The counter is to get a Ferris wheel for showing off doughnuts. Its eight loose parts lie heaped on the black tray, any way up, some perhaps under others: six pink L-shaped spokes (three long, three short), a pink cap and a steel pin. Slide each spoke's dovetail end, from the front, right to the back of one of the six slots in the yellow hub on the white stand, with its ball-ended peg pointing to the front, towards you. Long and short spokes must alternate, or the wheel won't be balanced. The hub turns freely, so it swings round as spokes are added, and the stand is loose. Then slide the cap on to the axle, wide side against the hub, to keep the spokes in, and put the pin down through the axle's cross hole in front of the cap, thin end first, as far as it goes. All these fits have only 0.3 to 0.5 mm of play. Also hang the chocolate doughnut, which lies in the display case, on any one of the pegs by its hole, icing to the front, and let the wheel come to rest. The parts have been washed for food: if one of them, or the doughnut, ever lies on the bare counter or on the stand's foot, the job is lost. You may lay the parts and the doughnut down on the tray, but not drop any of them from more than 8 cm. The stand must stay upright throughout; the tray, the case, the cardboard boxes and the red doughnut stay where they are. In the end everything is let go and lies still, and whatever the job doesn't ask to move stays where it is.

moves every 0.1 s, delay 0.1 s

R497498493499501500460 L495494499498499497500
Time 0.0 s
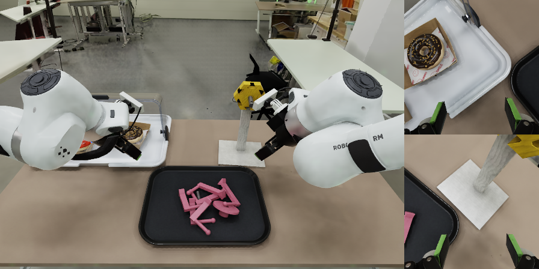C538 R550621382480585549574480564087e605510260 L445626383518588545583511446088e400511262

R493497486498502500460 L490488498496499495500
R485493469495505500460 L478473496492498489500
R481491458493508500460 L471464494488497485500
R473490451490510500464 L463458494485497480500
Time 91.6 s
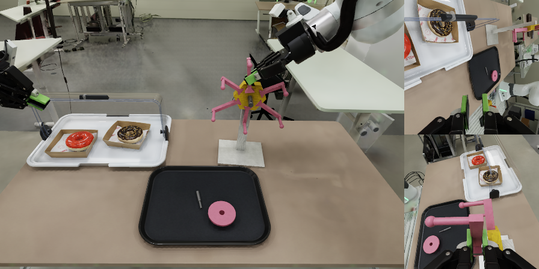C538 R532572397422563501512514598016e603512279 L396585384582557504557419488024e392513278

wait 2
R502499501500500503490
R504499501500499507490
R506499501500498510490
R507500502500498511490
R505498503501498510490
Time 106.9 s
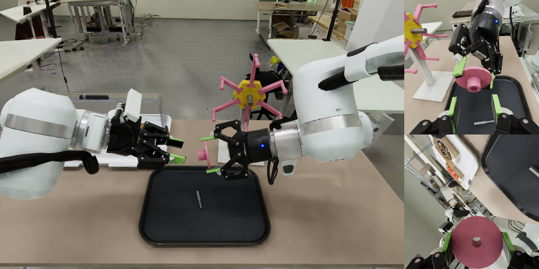C538 R501605357408537515518573434074e602511262 L490600354592537511510504401053e390512257

hold
L505503501
L509505503
L516507505
L517506506
L515505504
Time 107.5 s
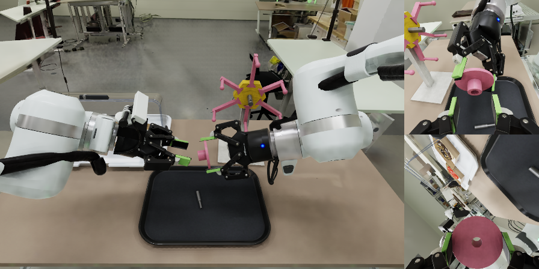C538 R501605357409537516518573434074e602511262 L494602355592537511510504401053e393511260

L508502503
L506502501
L507502501
L509503501
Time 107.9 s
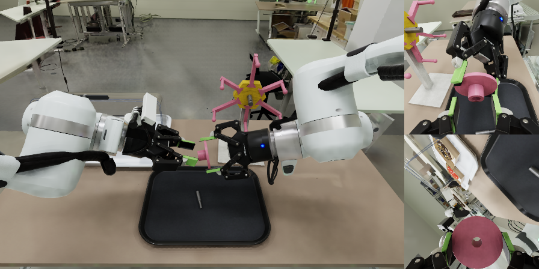C538 R501605357409537516518573434074e602511262 L498604356592537511510504401053e396511263

L508502502
L506502501
L506502501
L506502501
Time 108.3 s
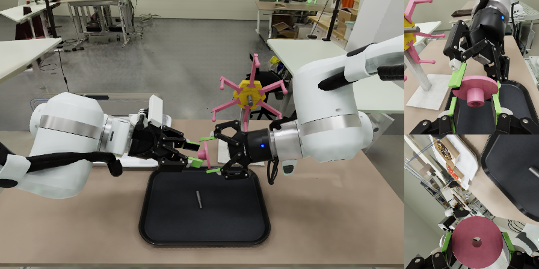C538 R501605357409537516518573434074e602511262 L501605357592537511510504401053e398511265

L504501501
hold
L500499501500500499460
L500499500500500499460
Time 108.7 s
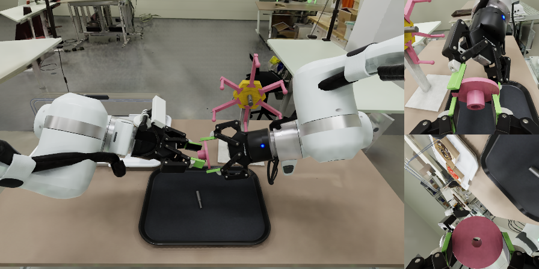C538 R501605357409537516518573434074e602511262 L502605357592537511510504401051e399511265

L500500500500500500460
L500501500500500500461
L500500500500500500471
L500500501500500500474
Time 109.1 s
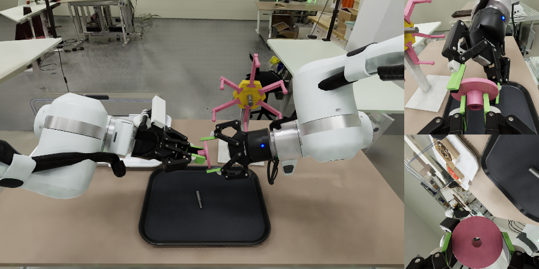C538 R501605357409537516518573434074e602511262 L502605357592536511510504401027e399511266

L500500501500500500474
L500500501500500500474
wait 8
R500500499500499500514
R500500499500499500514
R500500499500500500514
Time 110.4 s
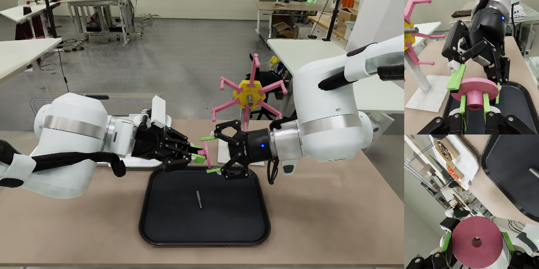C538 R501605356408537514519573434079e602511262 L502605357592536511510504401026e399511266

R502501502500501499508
R503501503 L500500496
L500499497
R501500502 L499499498
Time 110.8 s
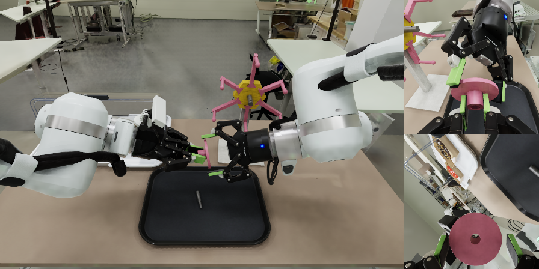C538 R501605356408537515519573434087e602511262 L502605357592537511510504401026e399511266

hold
hold
hold
hold
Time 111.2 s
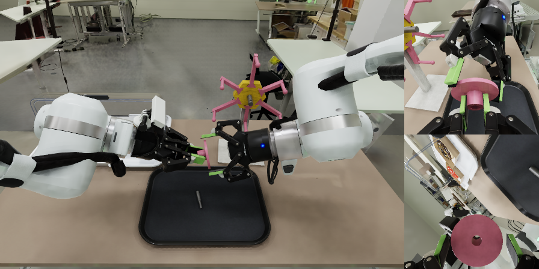C538 R501605357408537515519573434087e603511262 L502605357592536511510504401026e399511266

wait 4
R504498499
R509497498
R522491495
R531487492
R544482492501499500500
